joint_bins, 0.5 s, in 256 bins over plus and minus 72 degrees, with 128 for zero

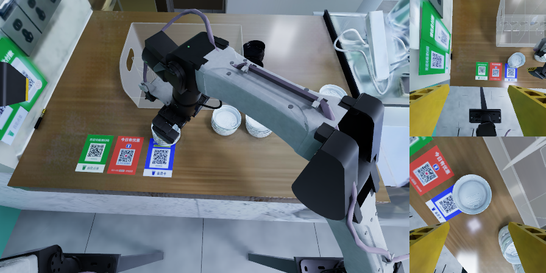R joints 47 135 128 -68 -2 -10, 349 76 98, 14 22 -96, 85 -53 0, 94. L joints 12 77 98 -84 7 12, 273 352 301, 46 -1 -89, -1 -100 0, 94. Camera 59 4 557, 47 1 -88, 1 -100 0

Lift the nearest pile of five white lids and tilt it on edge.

128 129 123 134 128 128 255 128 128 128 128 128 128 255
